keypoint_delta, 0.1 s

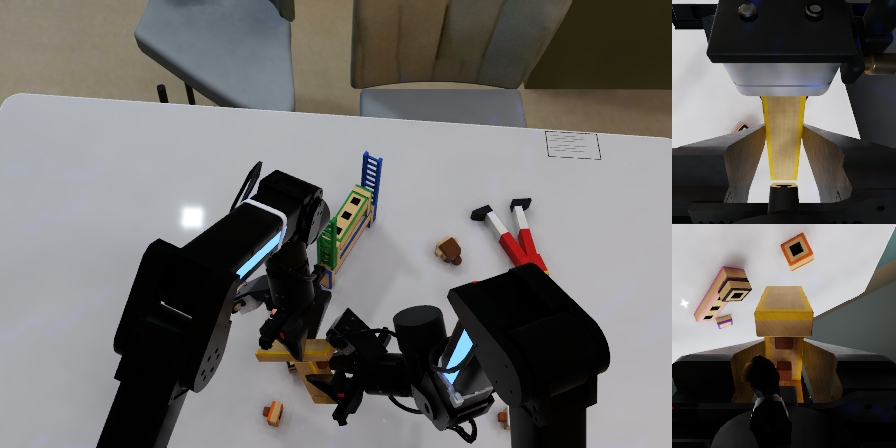R -18 902 280, -84 50 20, -43 -39 -81, 31. L -38 870 306, 13 87 -48, -43 -39 -82, 33. Camera 1023, 1 86 50, 100 -1 0

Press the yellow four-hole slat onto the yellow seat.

R501501499487490472514515524 L500500500494494489506505511
